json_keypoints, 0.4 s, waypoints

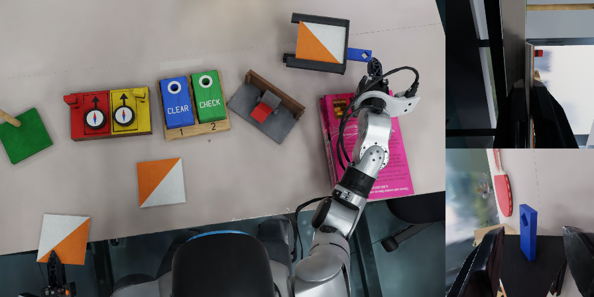R 415 -347 85, 87 -24 -43, -41 13 -90, 47. L 96 361 2, 99 11 0, 0 0 100, 3. Camera 81 0 921, 22 -2 -97, -10 -100 0
{"right": {"points": [310.3, -317.7, 136.7, 428.5, -350.8, 115.5, 401.2, -342.3, 55.3]}, "left": {"points": [-22.9, 347.6, 2.3, 96.4, 360.6, 13.8, 96.4, 360.6, -9.2]}}

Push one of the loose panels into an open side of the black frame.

{"right": {"points": [326.8, -313.7, 137.0, 445.6, -345.8, 117.2, 418.0, -338.7, 55.7]}, "left": {"points": [-23.4, 348.9, 2.7, 96.1, 360.5, 12.2, 96.0, 360.4, -7.8]}}
